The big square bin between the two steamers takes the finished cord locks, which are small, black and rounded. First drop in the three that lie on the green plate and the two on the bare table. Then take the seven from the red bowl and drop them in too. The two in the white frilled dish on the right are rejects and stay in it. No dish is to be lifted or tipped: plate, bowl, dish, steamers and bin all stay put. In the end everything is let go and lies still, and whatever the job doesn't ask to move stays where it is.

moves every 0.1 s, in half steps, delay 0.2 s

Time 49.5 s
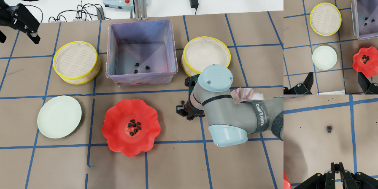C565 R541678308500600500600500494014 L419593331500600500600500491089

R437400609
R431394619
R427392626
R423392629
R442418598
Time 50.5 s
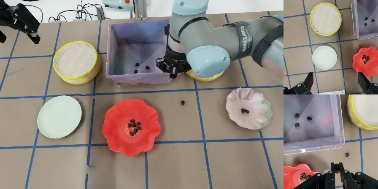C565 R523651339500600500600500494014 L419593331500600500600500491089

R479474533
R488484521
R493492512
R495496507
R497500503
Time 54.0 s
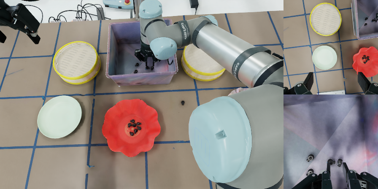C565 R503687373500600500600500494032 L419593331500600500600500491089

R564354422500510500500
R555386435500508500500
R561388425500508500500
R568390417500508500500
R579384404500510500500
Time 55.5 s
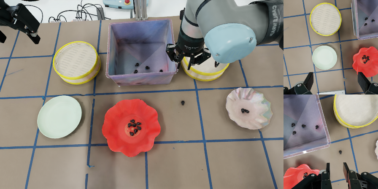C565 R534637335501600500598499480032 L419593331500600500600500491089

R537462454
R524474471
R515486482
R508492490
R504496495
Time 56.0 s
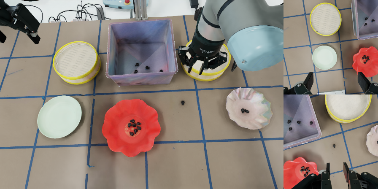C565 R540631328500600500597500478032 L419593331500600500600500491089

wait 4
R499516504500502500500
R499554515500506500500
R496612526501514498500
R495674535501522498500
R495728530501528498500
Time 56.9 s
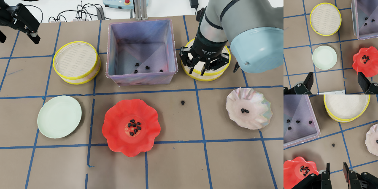C565 R540636329500600500597500475032 L419593331500600500600500491089

R497764518500532500500
R497712507500524500500
R501714492500526500500
R502702477500524500500
R504688467500524500500
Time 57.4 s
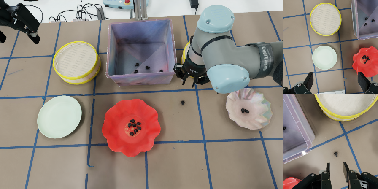C565 R540669331500600500592500462032 L419593331500600500600500491089

R504654467500520500500
R503604475500514500500
R502562484500508500500
R501534492
R501518496
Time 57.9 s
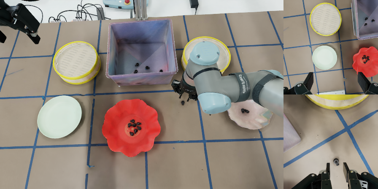C565 R540690328500600500589500454032 L419593331500600500600500491089

R501510498
R500506500
hold
hold
hold
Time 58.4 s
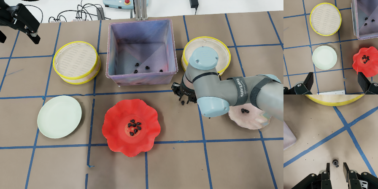C565 R540691327500600500588500453032 L419593331500600500600500491089

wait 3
R500500500
R500504500
R500508500
R499512502
R500514500
R500516500
R500514500
R501514498
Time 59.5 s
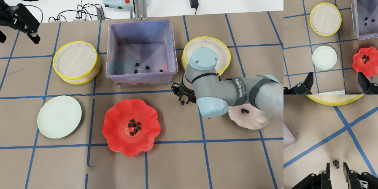C565 R540693327500600500588500453032 L419593331500600500600500491089

R501512498
R501510498
R501510498
R500510500
R500510500
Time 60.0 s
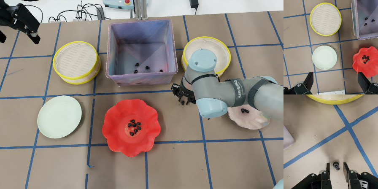C565 R540695327500600500588500453032 L419593331500600500600500491089

R500510500
R501510498
R501510498
R501510498
R501510498
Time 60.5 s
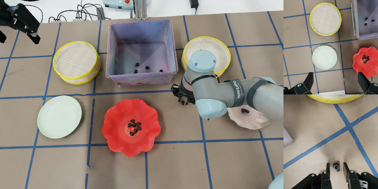C565 R540696327500600500588500453032 L419593331500600500600500491089

R501510498
R501508498
R501506498
R500504500
hold
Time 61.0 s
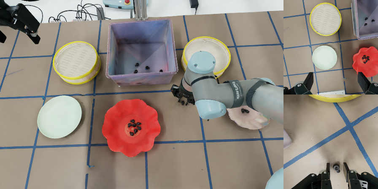C565 R540697327500600500588500453032 L419593331500600500600500491089

hold
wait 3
R500500500500500500469
R500500500500500500469
R500498500500500500469
hold
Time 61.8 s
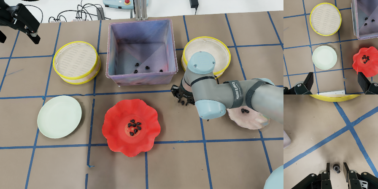C565 R540697327500600500588500453032 L419593331500600500600500491089

R500484500500500500476
R500470500500500500486
R499424502500500500486
R496384505500500500486
R495350509
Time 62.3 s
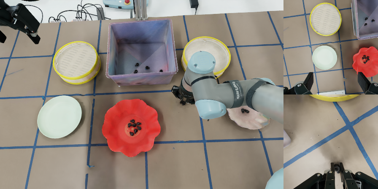C565 R540694327500600500588500453015 L419593331500600500600500491089

R491328512
R488318515
R489356511
R487354512
R485352516
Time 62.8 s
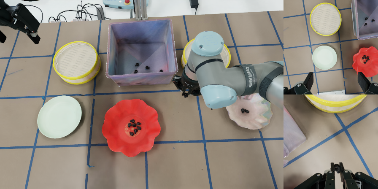C565 R539673329500600499588500453015 L419593331500600500600500491089

R482338519
R478324524
R482362519
R481358521
R479354522
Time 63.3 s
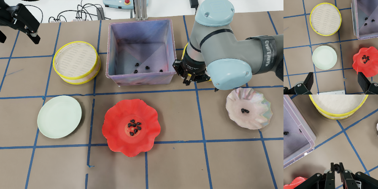C565 R536648332500600499588499453015 L419593331500600500600500491089

R476340525
R476346525
R478360524
R482392519
R486422514
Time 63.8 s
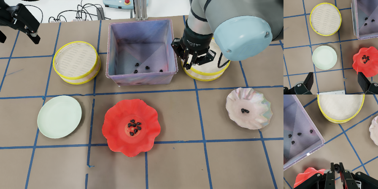C565 R533628335500600500588500453015 L419593331500600500600500491089

R492450510
R494472504
R497484503
R497492501
R499496502
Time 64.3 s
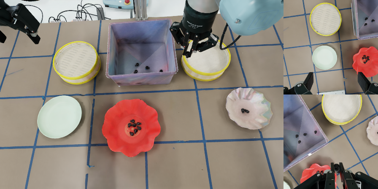C565 R532619337500600500588500453015 L419593331500600500600500491089

hold
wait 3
R493512512
R474544546
R446596593
R413658640
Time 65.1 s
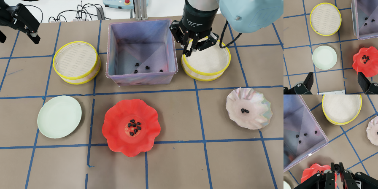C565 R531620339500600500588499453015 L419593331500600500600500491089

R422640622
R399690643
R380736647
R402698619
R390734616
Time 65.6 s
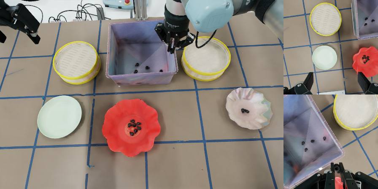C565 R519641357500600500588499453015 L419593331500600500600500491089

R419676578
R411700576
R414700564
R425678551
R447630533
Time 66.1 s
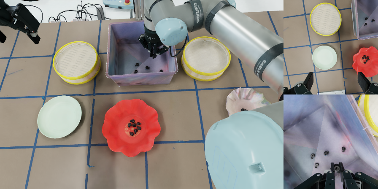C565 R503676373500600500588499453015 L419593331500600500600500491089

R467582520
R484544509
R492522505
R495510502
R497506501
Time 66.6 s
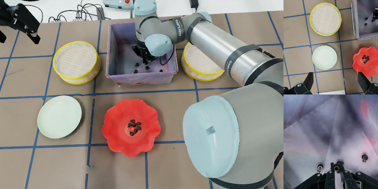C565 R498688376500600500588499453014 L419593331500600500600500491089

hold
hold
hold
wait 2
R501498498500500500517
R501496498500500500517
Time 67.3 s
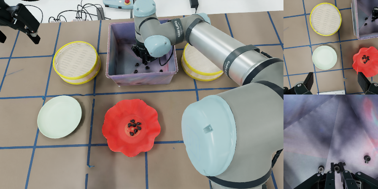C565 R498689376500600500588500453014 L419593331500600500600500491089

R501482498500502500517
R501468498500504500517
R498426482500508500516
R494388470502510501500
R489360444502514501500
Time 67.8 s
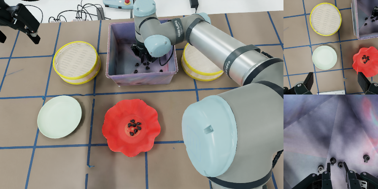C565 R498687376500600499588499452031 L419593331500600500600500491089

R486348424502514501500
R484350402500514500500
R486386418500512500500
R485390409500512500500
R483396397500512500500
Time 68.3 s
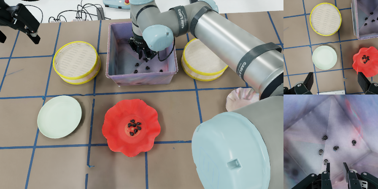C565 R496667366500600500584500446031 L419593331500600500600500491089

R481390381500512500500
R480398383500514500500
R482410390500514500500
R486432413500512500500
R491452434500508500500
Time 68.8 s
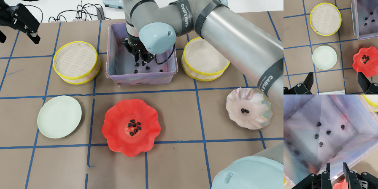C565 R493651349500600500580500440031 L419593331500600500600500491089

R495468457
R497482475
R499488487
R500494494
R500496496
